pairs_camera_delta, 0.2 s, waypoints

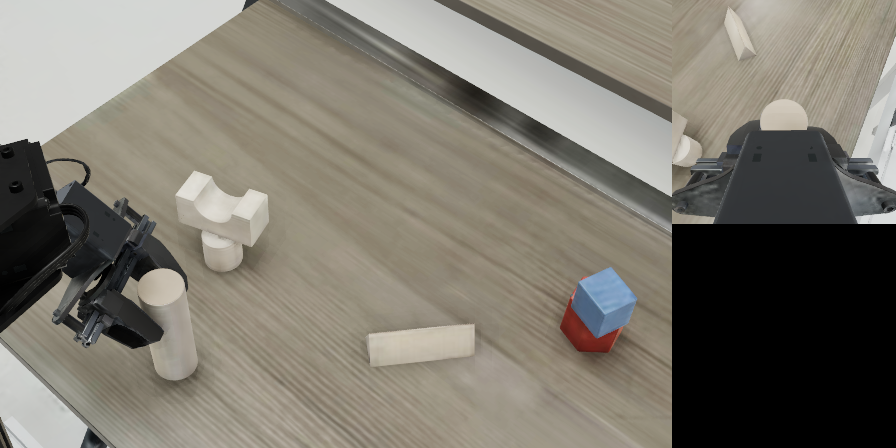R -119 53 637, 67 61 43, -26 73 -63, 29. Camera 595, 0 -65 -76

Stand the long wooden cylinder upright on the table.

position x=+2 y=+0 z=+0 rotation rx=-0.2 ry=+1.4 rz=-0.8 grip=-6
